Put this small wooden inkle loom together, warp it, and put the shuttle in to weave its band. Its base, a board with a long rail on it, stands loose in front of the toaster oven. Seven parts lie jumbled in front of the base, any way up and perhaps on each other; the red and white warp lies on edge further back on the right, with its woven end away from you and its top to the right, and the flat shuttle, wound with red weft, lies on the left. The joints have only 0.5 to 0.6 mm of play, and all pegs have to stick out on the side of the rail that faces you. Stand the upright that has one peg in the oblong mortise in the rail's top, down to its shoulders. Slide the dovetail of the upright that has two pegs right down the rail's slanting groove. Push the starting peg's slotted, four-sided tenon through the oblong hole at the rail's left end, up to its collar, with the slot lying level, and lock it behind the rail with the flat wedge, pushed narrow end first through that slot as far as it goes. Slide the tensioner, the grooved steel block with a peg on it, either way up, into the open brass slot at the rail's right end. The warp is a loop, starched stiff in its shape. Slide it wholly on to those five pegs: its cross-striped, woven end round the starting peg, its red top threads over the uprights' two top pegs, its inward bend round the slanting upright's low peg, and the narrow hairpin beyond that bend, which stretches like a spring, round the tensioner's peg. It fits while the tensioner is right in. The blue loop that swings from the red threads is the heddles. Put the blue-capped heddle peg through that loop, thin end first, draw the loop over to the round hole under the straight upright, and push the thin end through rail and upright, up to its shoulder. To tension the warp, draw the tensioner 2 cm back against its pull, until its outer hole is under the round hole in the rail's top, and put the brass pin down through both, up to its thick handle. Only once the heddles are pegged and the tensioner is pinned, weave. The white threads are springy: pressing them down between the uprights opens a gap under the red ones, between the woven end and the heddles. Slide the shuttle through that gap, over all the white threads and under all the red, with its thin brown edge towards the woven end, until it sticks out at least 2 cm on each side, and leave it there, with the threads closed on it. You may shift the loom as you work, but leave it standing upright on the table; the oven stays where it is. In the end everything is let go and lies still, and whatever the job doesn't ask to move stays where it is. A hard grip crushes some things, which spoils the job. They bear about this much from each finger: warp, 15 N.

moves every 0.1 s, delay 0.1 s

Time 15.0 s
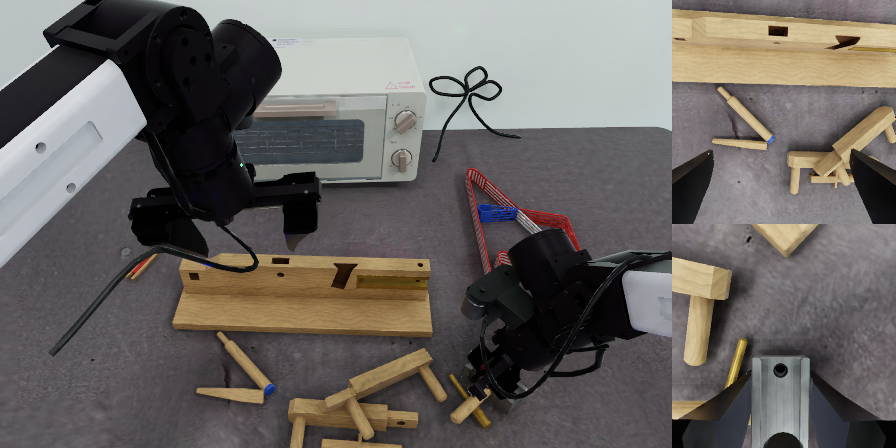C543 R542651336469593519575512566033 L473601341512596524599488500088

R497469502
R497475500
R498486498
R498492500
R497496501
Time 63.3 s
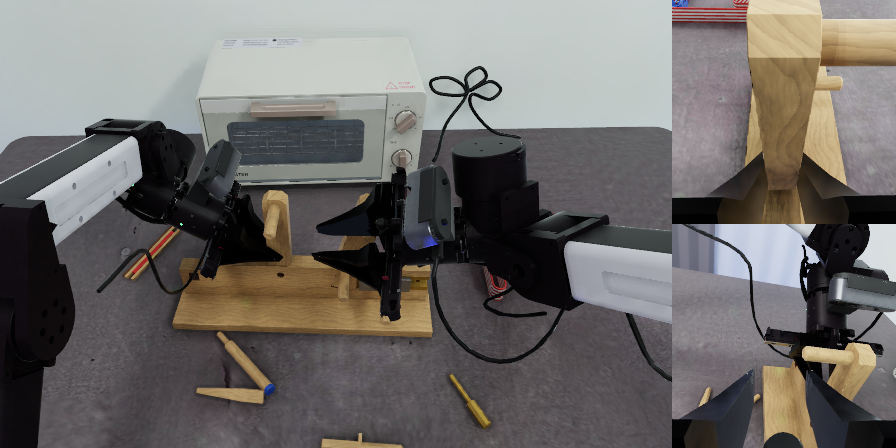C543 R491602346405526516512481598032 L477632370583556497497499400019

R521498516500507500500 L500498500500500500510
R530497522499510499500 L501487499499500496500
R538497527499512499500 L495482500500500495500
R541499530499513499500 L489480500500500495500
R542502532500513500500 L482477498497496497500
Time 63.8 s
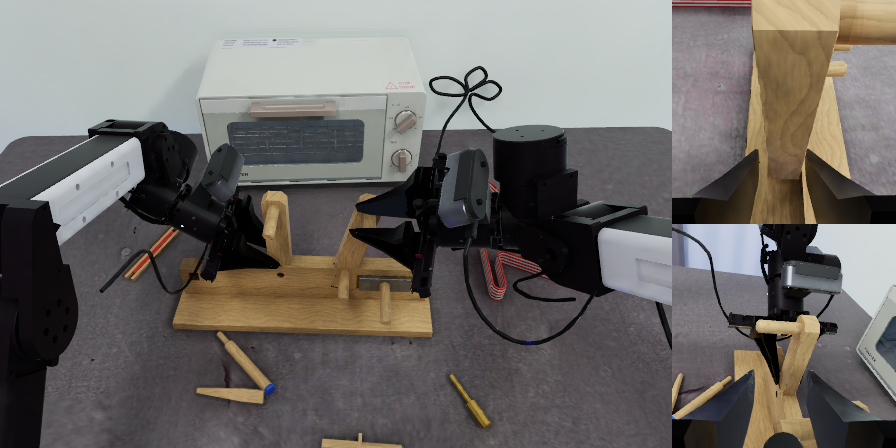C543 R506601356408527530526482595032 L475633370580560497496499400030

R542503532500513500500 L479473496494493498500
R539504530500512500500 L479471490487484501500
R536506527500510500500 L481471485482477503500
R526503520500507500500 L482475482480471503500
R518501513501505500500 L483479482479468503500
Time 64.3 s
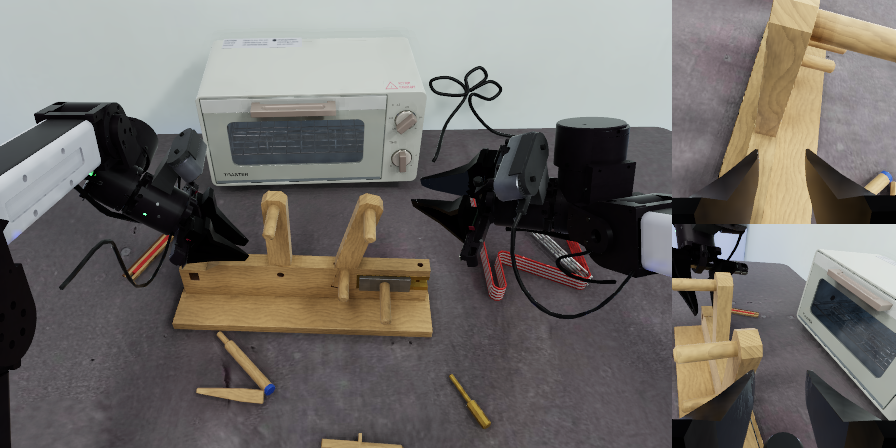C543 R523603370415527546543483589032 L464625364576565503524478405030

R507499506 L485482482479466502500
R502500503 L487485480479466501500
R500501502 L499490480478468502500
R500501502 L511494480476470503500
R500501502 L525497479474472505500
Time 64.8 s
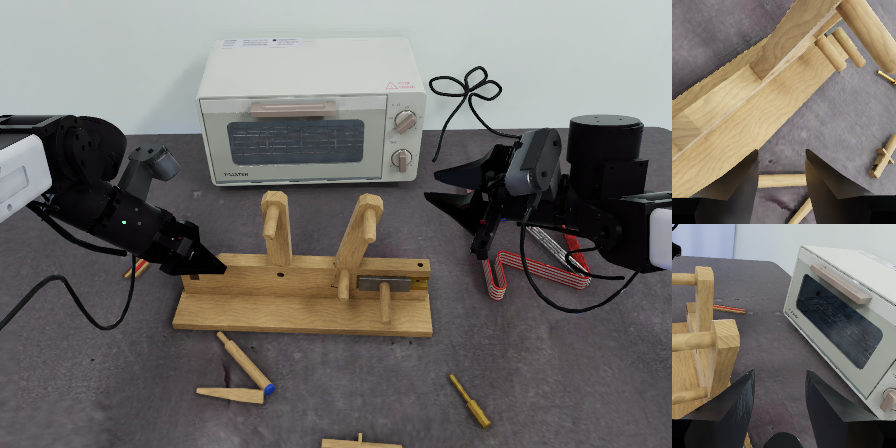C543 R525603371416526547544482588032 L461624353564576513567453443030

R500501502 L531499477473472506500
L531499475475470508500
L529499473476469509500
L526498473479466510500
L525497473481465510500
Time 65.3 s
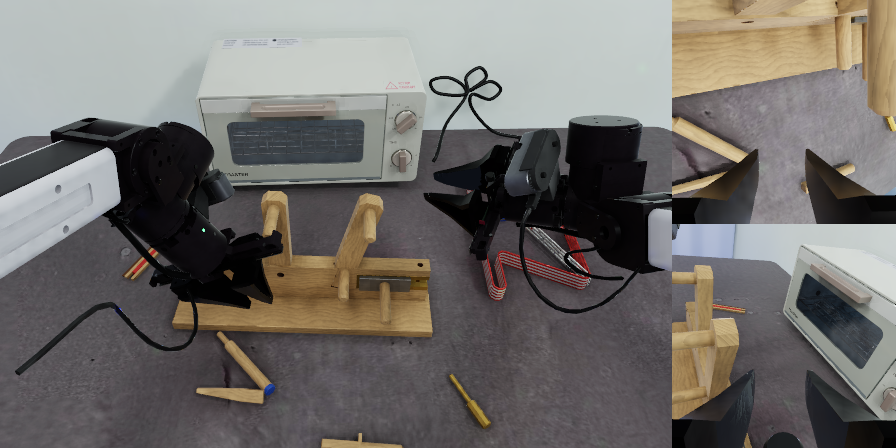C543 R525603371416527547544482588032 L474627343547588506588454492030

L524497473485463510500
L522497473487462510500
L523502476488461509500
L524507478488461508500
L527512479488460508500
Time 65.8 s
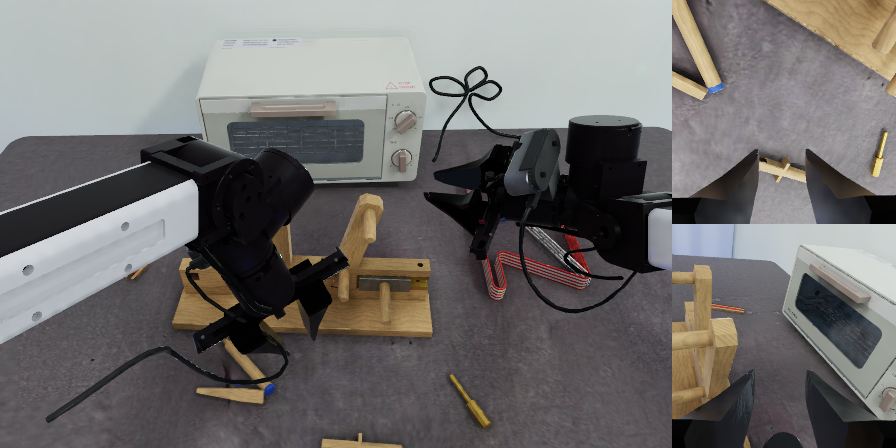C543 R525603371416527548544482588032 L487629330526597504583476550030

L528515479489459508500
L527516477491459508500
L526516476493459508500
L524515476496460508500
L522515475497461508500
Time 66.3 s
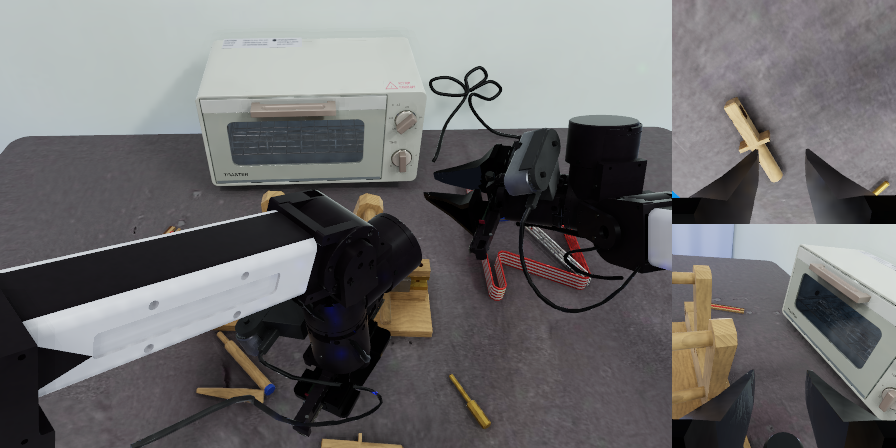C543 R525603371416527548544482588032 L501639319509600501542496591030

L515509481499469506500
L509505487499478503500
L502499495500488501500
L499496498499494500500
L499495499
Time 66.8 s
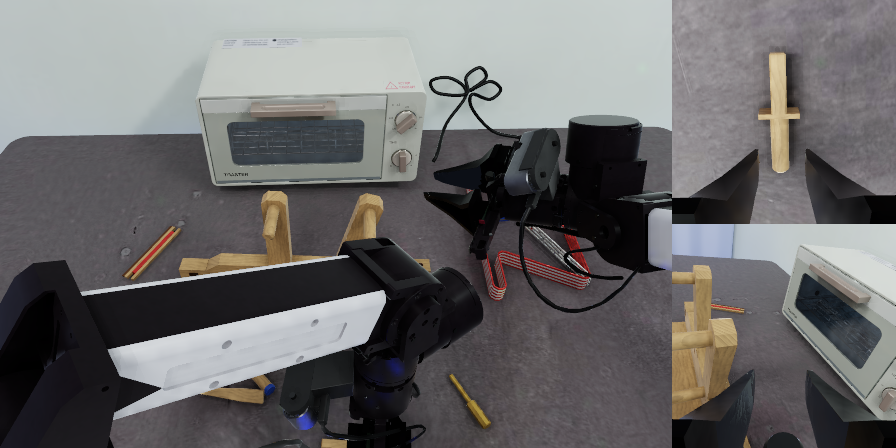C543 R525603371416527548544482588032 L508645312500600502508498600030

L499495498
L499495498
L499495498
L499496498
L500497499
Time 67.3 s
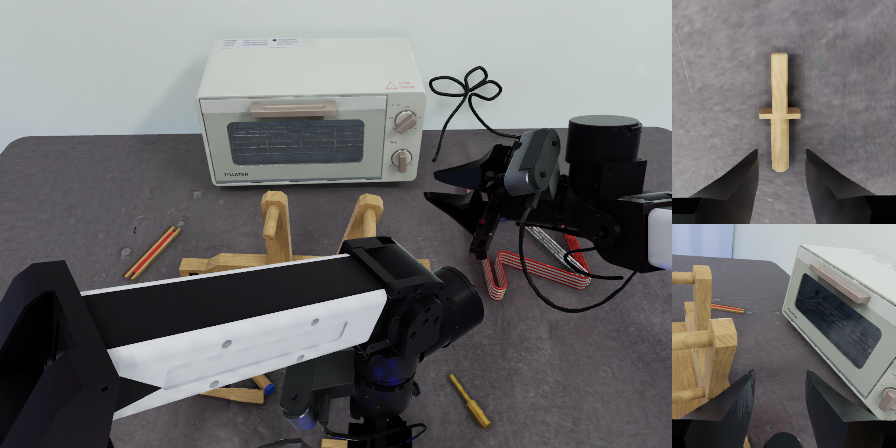C543 R525603371416527548544482588032 L508644312500600501507499600030

L500497500
hold
hold
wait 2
L500505500
L500510500
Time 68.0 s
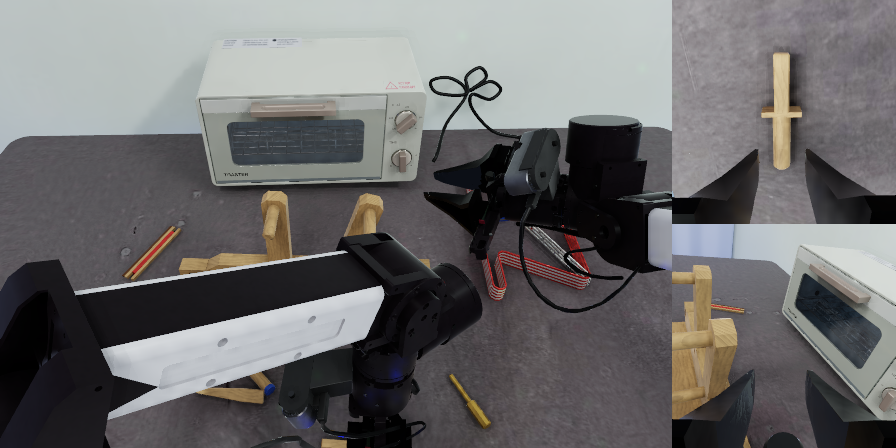C543 R525603371416527548544482588032 L508644312501600501507499600030

L500519500
L501524501
L502523501
L502519501
L501512501
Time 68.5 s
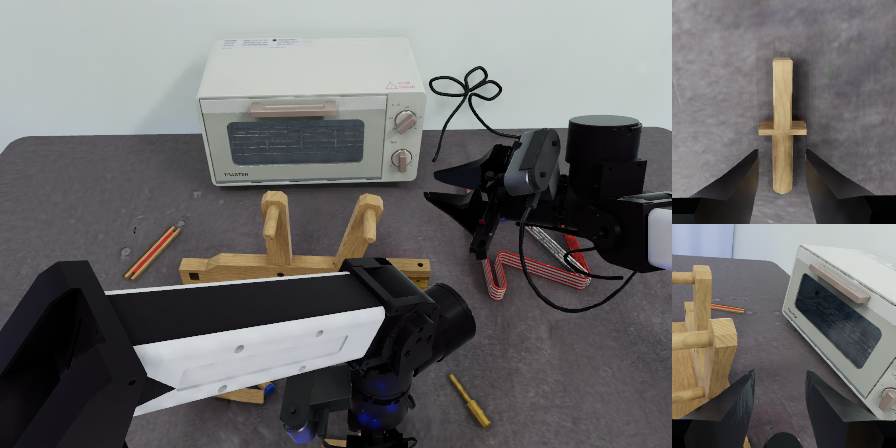C543 R525603371416527548544482588032 L508652312501600501507499600030

L500509500
L500506500
L500504500
L500503500500500501492
L500504499500500501492
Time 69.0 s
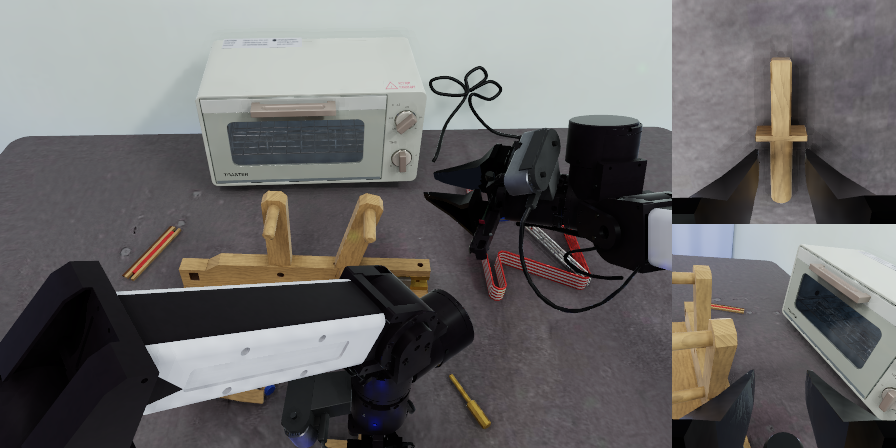C543 R525603371416527548544482588032 L508653312501600501506499600028

L499503500500500501484
L500502500500500500485
L500502500500500500488
L500501500500500500490
L500501500500500500495
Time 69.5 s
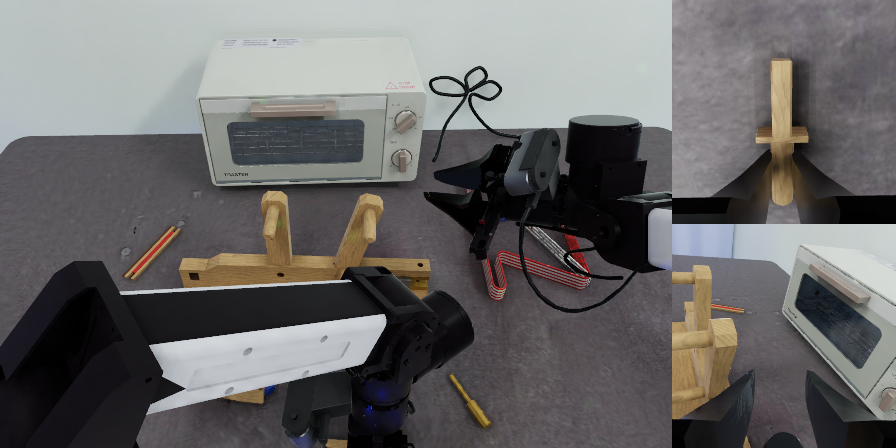C543 R525603371416527548544482588032 L508654312501600501506499600013

L500501500500500500495
L500501500500500500495
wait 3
L500498500
L500495500
L495487503500504500490
L490479507500508500490
L477475515501518500490
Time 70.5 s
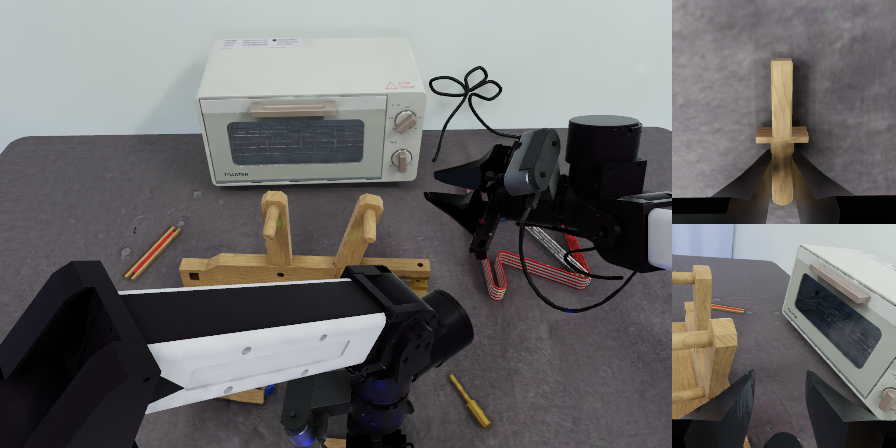C543 R525603371416527548544482588032 L506651313501600500510500599013

L467477520501527500490
L458482521500534501490
L454485520500537502490
L453486517500539501490
L454486515501540501490
